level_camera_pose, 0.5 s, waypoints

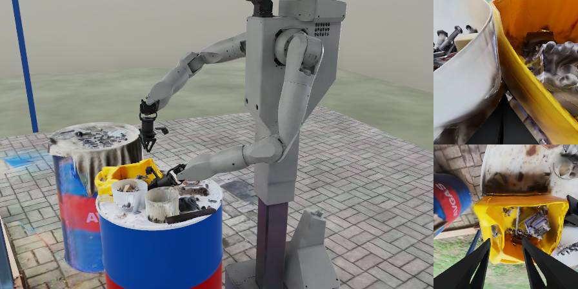R -347 728 1934, -7 100 -3, 38 0 -92, 49. L -334 885 1739, -84 54 1, 3 3 100, 0. Base. Camera 900, 0 34 94, 100 0 0
R413682733493600497538500408049 L416721685416554501503503600000 B500500500

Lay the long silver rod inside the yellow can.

R413682733493600497538500408050 L420721683418557498499502600000
